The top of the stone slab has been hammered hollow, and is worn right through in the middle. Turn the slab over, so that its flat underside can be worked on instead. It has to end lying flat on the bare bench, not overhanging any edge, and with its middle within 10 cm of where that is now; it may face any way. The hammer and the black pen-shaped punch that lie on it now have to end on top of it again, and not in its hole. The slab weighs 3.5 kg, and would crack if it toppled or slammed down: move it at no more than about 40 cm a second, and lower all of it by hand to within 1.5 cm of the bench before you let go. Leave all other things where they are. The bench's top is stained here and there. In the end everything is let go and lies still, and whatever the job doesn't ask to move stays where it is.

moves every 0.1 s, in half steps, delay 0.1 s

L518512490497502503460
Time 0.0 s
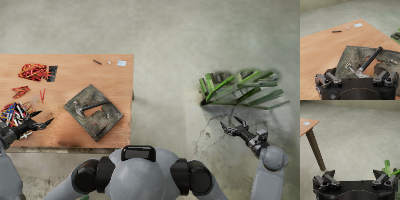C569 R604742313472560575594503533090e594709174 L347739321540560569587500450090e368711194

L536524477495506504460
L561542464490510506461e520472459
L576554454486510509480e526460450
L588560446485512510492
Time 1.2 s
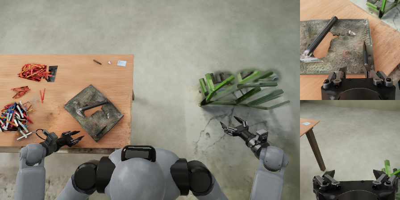C569 R604742313472560575594503533090e594709174 L390771297538581544574502433041e381699176

L558554503
L536540512
L527530514e479498518
L513516510e485494513
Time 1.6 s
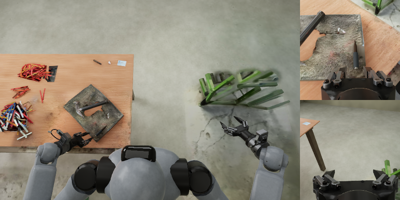C569 R604742313472560575594503533090e594709174 L400781298539582542573501432041e379699178

L506508498
L500502497
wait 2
L507510505
L515516511
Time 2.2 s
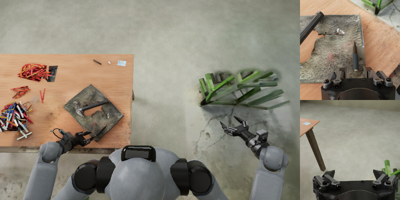C569 R604742313472560575594503533090e594709174 L401782299539582542573500431041e377699180

L524526519
L528532524
L528532521
L523532518e472498532
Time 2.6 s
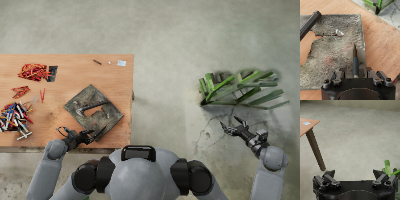C569 R604742313472560575594503533090e594709174 L405788303539582542573500432041e373701184

L516526513e475492526
L511522504
L507516505
L505512506
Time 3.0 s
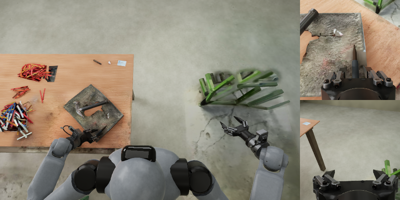C569 R604742313472560575594503533090e594709174 L408793305539582541573500431041e369701189

L503506503500500500460
L501502502500500500460e494492505
L501500502500500500472e494492505
L502500499500502500485
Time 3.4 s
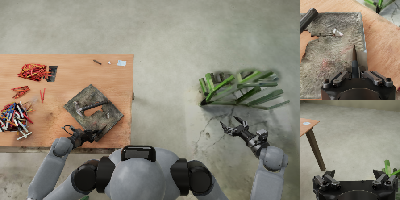C569 R604742313472560575594503533090e594709174 L408794306539582541573500432016e368701190

L500500500500502500485
L500500500500500500485
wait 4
L493476501
L486452502
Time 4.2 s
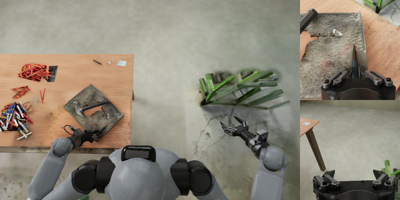C569 R604742313472560575594503533090e594709174 L408793306539582541573500431016e368701190

L446444514503496500490
L413452518501492502490
L380474523500486503490e494482502
L372490525501484502490e488484513
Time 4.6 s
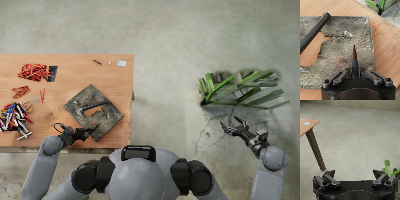C569 R604742313472560575594503533090e594709174 L397784308538582543575499434016e369699188

L365502523501484502490
L366502521501484502490
L366498524501484502490
L367496526500486500490
